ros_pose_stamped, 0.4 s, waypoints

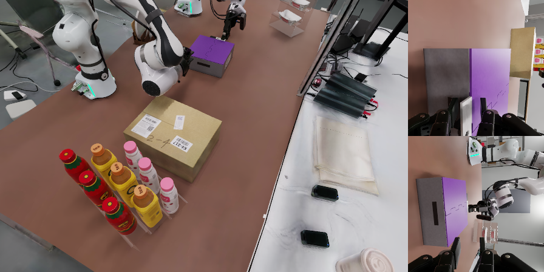R 422 -313 231, -9 97 -20, -1 20 98, 30. L 422 119 98, 8 -88 -47, 4 -47 88, 31. Camera 846 -1122 841, -22 55 -80, 90 44 6
right_pose: {position: {x: 0.4220, y: -0.3131, z: 0.2306}, orientation: {x: 0.034, y: -0.775, z: -0.630, w: 0.031}}
right_gripper: {position: 0.0299}
left_pose: {position: {x: 0.4219, y: 0.1190, z: 0.0978}, orientation: {x: 0.856, y: 0.038, z: 0.021, w: 0.514}}
left_gripper: {position: 0.0307}

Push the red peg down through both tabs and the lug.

right_pose: {position: {x: 0.4221, y: -0.3131, z: 0.2307}, orientation: {x: 0.035, y: -0.775, z: -0.630, w: 0.031}}
right_gripper: {position: 0.0300}
left_pose: {position: {x: 0.4105, y: 0.2012, z: 0.1124}, orientation: {x: 0.871, y: -0.049, z: 0.030, w: 0.488}}
left_gripper: {position: 0.0311}
